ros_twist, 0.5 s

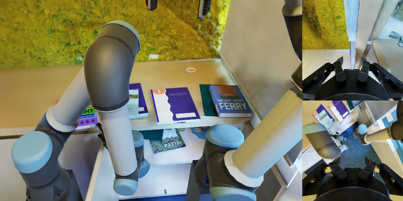R -99 -98 1063, 0 0 -100, -57 -82 0, 85. L 270 148 423, 78 62 0, 0 1 -100, 60. Camera -504 -18 1183, 79 -7 -61, -9 -100 0

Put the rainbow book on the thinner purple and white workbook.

right_twist: {linear: {x: 0.000, y: 0.000, z: 0.000}, angular: {x: 0.00, y: 0.00, z: 0.00}}
right_gripper: {position: 0.085}
left_twist: {linear: {x: 0.074, y: 0.056, z: 0.001}, angular: {x: -0.02, y: 0.00, z: 0.00}}
left_gripper: {position: 0.060}
